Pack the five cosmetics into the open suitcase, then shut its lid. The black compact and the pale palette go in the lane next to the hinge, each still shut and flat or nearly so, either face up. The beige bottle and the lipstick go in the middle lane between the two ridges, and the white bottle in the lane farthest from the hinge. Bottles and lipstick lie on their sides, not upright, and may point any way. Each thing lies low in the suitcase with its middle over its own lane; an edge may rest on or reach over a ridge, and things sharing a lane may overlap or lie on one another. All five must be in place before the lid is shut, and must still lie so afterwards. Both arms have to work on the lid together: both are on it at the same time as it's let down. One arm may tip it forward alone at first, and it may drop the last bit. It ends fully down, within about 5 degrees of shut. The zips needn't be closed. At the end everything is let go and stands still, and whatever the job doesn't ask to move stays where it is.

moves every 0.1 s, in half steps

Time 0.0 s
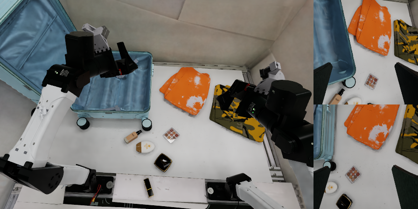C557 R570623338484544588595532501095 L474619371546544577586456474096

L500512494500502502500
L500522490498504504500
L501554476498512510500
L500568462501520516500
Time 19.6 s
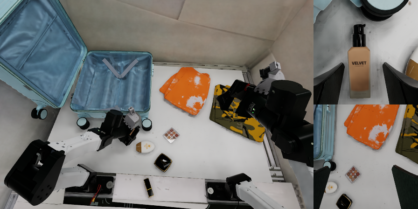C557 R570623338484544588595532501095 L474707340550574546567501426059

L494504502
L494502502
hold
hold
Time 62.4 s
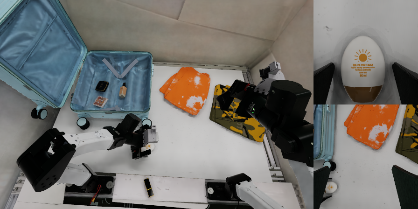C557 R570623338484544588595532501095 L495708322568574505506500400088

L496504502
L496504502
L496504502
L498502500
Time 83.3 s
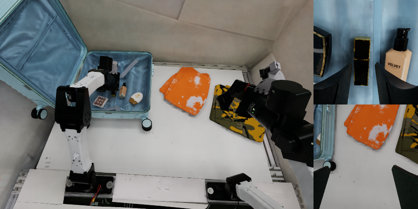C557 R570623338484544588595532501095 L442699408501584554600501496036

L500302464506500498500
R488498503500496502500 L497284430509494486500
R474498507502490504500 L494286406509488474500
R439492517505478514489 L491308380506482460509
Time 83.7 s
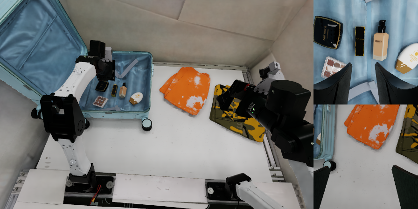C557 R569623338484544588595532501095 L443673403504581559600498496036

R405488524507466522489 L482328369504476452509
R360482536508454538479 L480344361505472444514
R330480546508448552487 L487354352505470438508
R310474549507446568478 L493366348505470430512
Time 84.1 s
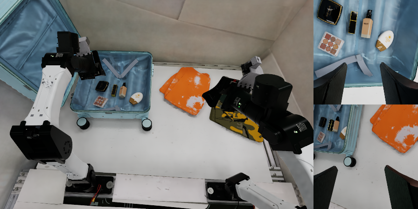C557 R551623343460539583587545521071 L438643382516572567595471509052

R300464549508448578486 L497374348505470426507
R298454547506452588477 L489380352504466420512
R298436543506456596486 L485382355506464418508
R300426541503462602477 L470384361510456415513
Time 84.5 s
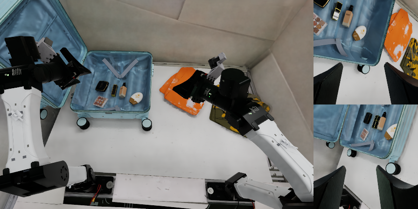C557 R525626351435526572564569533047 L432624364523560576580444521064

R304422541499464604486 L458384368514450413508
R308418539497468604477 L441392385518440417511
R315414536495472602486 L427398399524434421507
R324402538493476600479 L412408422531430429511
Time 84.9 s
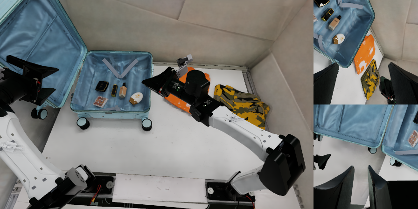C557 R489627360419499559522593531020 L415607343506543590539416537078

R332380542494480598488 L401418438537426434507
R350358547496486592483 L384430457543424442511
R366360548496490584491 L363440472548420450507
R390376547495494566500 L337444485550420458511
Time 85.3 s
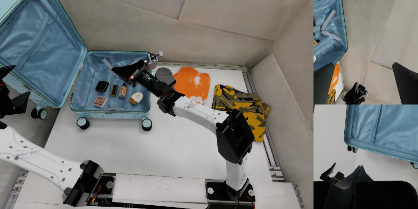C557 R461616370420471553484595527000 L398600334476528593499404528089

R408396544494496552500 L316440494551420466506
R434422537495498532500 L314446504545430476505
R451444532495498518500 L322454510539438484500
R467470524492500506500 L360466512530454491500
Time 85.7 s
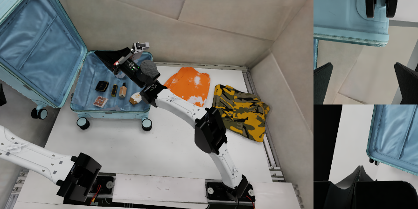C557 R450603376426456551465590528000 L374596335451518585478403507094

R475488517492500500500 L396474513522466497500
R480504509490500496500 L440476507514478501500
R484510505492498496500 L466480504510486504500
R488510501492498496500 L478486499506490504500
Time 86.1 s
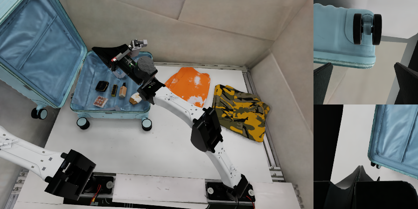C557 R449602378427456552465590526000 L366594336443513581476403499094

R490506498 L484492499504494504500
R492502496 L486496501502494502500
R492500496 L486498501
R492500496 L488500501
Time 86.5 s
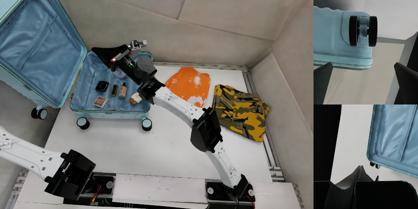C557 R448603378426458553466591525000 L365593336441512580477403497094

R494500496 L492502502
R496502498 L494502502
hold
hold
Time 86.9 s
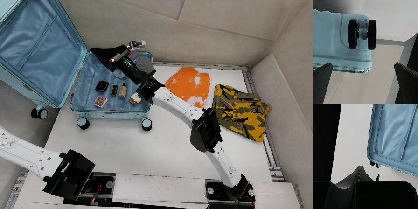C557 R447603377426459553466591524000 L364593336440512579477403497094

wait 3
L496502508
L491502516
L472506539500502502500
L454508556
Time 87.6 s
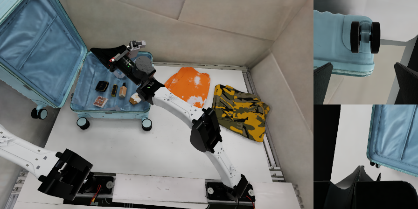C557 R447603377426459553466591523000 L362595340442513580476403498094

L447504562
L447494560502496506500
L464474538504494510500
L479456521507494514500
